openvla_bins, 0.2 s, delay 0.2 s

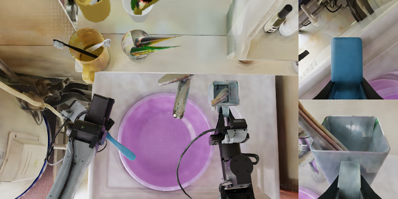R 215 35 980, -7 -94 33, 100 -7 1, 18. L -164 84 1063, -11 -1 99, 62 -78 6, 25. Camera 1139, -1 -17 -99

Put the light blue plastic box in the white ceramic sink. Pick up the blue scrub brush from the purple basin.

127 120 141 128 128 128 0 126 132 128 125 131 110 0
